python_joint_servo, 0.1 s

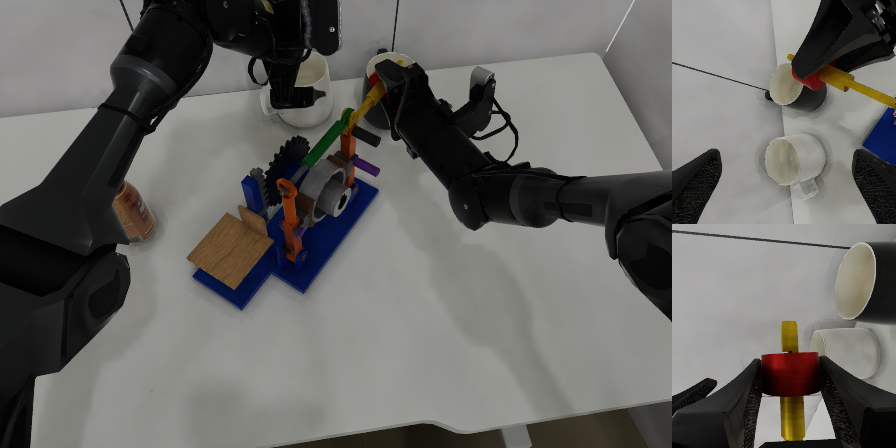R joints 20 121 -66 0 -45 83, 537 -98 168, 93 36 -11, -6 -14 -99, 42. L joints -26 134 -139 -13 56 80, 541 -2 227, 51 -47 -72, -80 5 -60, 99. Camera 24 15 687, 50 -4 -86, -8 -100 0
right.servo_j([0.346, 2.114, -1.150, -0.002, -0.785, 1.447])
right.gripper.move(0.042)
left.servo_j([-0.461, 2.339, -2.425, -0.227, 0.976, 1.401])
left.gripper.move(0.099)

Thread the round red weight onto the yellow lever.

right.servo_j([0.341, 2.124, -1.151, -0.016, -0.785, 1.455])
right.gripper.move(0.000)
left.gripper.move(0.100)
